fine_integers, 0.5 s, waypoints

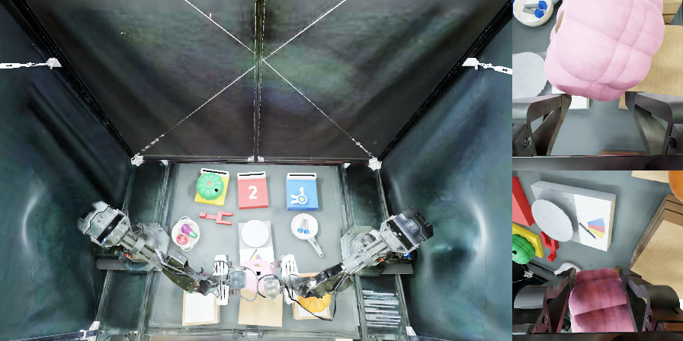R -109 -69 183, 29 53 -80, -92 -9 -39, 52. L -128 53 193, 15 -60 -79, -99 -9 -12, 53. Camera -227 4 1244, 44 0 -90, 1 -100 1
-10853,-6878,18314,-19368,15760,1563,5240,-12792,5348,19289,19354,-18529,7839,5326

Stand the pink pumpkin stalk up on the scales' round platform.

-7844,-5157,20267,-18807,14859,1494,5154,-9745,4750,19311,19553,-18575,9048,5172
